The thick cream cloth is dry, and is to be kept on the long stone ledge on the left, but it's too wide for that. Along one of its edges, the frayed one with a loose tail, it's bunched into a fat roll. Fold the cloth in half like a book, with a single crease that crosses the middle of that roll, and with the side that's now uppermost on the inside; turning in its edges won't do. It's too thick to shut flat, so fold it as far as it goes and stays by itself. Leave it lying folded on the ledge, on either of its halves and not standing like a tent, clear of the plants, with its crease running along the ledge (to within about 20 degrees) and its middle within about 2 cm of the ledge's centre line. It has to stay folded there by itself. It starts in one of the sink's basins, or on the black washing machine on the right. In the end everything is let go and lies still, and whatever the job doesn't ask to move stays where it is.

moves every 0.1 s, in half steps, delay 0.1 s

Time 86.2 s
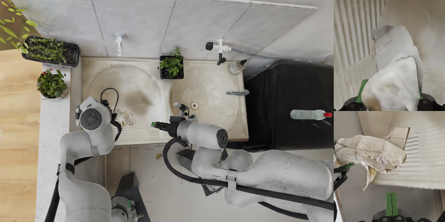C578 R517719264436574519573567487000e652633204 L462742279500599517495483598051e473626161

hold
hold
hold
hold
hold
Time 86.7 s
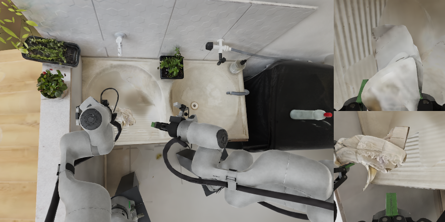C578 R516719264436574519573567487000e651633204 L462742279500599517495483598051e473626161

hold
hold
hold
hold
hold
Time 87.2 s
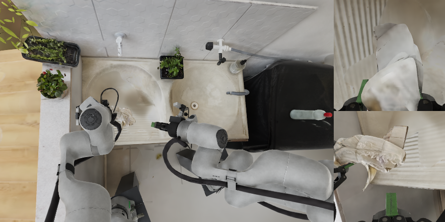C578 R516719264436574519573567487000e651633204 L462742279500599517496483599051e473626161

hold
hold
hold
hold
hold
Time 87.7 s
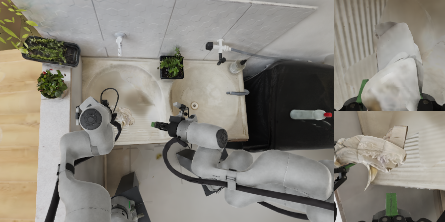C578 R516719264436574519573567488000e651632204 L462742279500599517496483599051e473626161

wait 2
L489474494502502500490
L475448488
L466430483504502501490
L461412478506500499490
L458404472508500499490
L462410470508500499490
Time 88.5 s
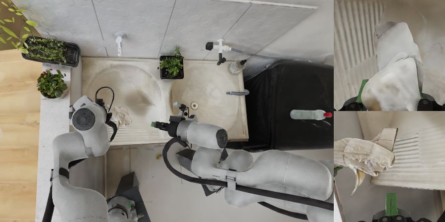C578 R516719265436574519573567487000e651632204 L457734278499598518497482598051e473626157

L462410470508500499490
L464412471507500497490
L465416473507500497490
L464416473507500497490
L461414474507502497490
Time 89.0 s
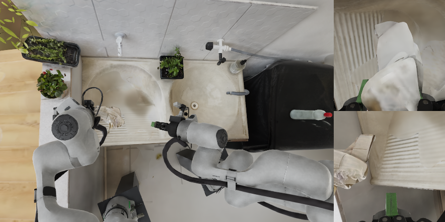C578 R516719265436574519573567487000e651632204 L449718274498598521497479598051e474625147

L465420475507502497490
L457422476508502497490
L451426477508500497490
L456440480507500497490
L446446480509500495490
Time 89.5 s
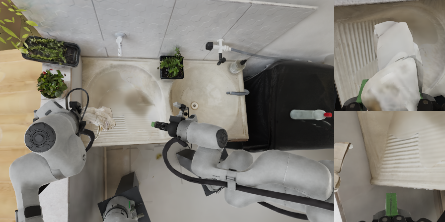C578 R516719265436574519573567487000e651632204 L440703271497597525498475597051e474625140

L438452483511500495490
L447464486509502495490
L437470485511500495490
L431476486513500496490
L441482490513500496490
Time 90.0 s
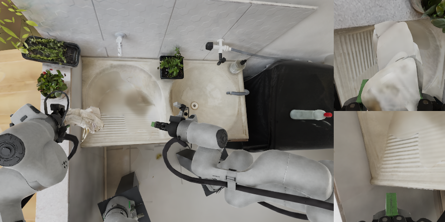C578 R516719265436574519573567487000e651632204 L428696268498596529498471596051e474625137

R477492489498498502500 L430488492513500496490
R457482476 L424494497514500498490
R444478470498496502500 L425496501516500498490
R430474464498494502500 L417500504516500498490
R423476461498492502500 L410504505516500498490
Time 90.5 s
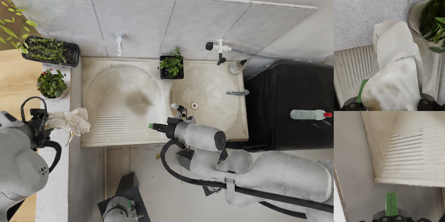C578 R512717262435574519573567488000e649632204 L415694265499594534498466594051e472625137

R426478465496494501500 L414506508516500498490
R422476463496494501500 L410506507516500500490
R421474462496494501500 L406506507516500500490
R426476465496494501500 L414506508514498500490
R422474463494494501500 L419516499520498501490
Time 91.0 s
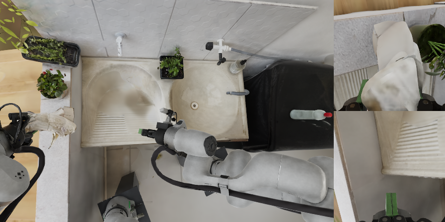C578 R500712256434573516573568491000e642629207 L399695263499591541499459591051e469625139

R417474460494494501500 L426526492526498502490
R428478466494496501500 L443526488524498501490
R422478463494494501500 L460542470530498500490
R419480462494494501500 L474554458536498501490
R430482468494494501500 L488550458532498501490
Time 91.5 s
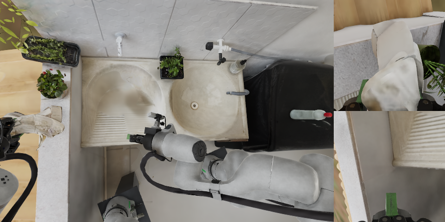C578 R488707249432572513572569493000e634627209 L386698261499585553499447585051e467625139

R422484469494494501500 L497554447536498501490
R415486472494494499500 L502550442540498500490e476520402
R426490477496496499500 L507538452536498499490e473520407
R418492480496494499500 L508544445538498499490
R412494479496494499500 L508548443542500500490
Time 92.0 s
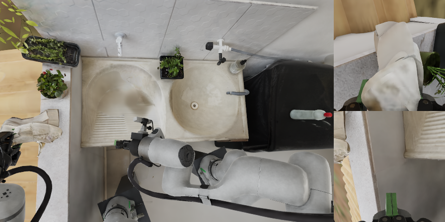C578 R475704244431571510571570495000e624626210 L382708252498573568499432573051e464627131

R426496483496494499500 L509542453536500499490
R417498486498490500500 L511548451536500499490
R411500487498490500500 L509548453538500499490
R422500491498490500500 L509542465534500501490
R415502490500490500500 L509548463536502501490
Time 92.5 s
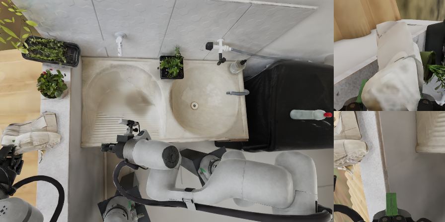C578 R463703241430571507571570495000e613625211 L379714243497560580501420560051e458631118

R407504489500488500500 L509550465538502501490
R419502490500490500500 L510544473532502501490
R413502490502488500500 L511548477534502501490
R414500492502490502500 L513548482532504503490
R418500492502490502500 L512550484530502502490
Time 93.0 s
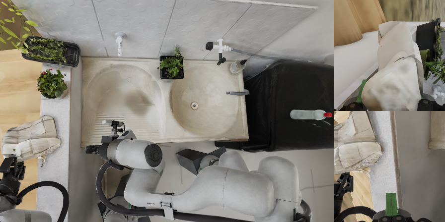C578 R448704238429571503571571497000e598627206 L376722234497542591506410542051e447645100

R436498495502492502500 L515540492522502499490
R444498494502492502500 L516538498518502501490
R451498493502492502500 L518538501514502502490
R457496492500492502500 L516542502510500501490
R460496494500492502500 L516544502508500501490
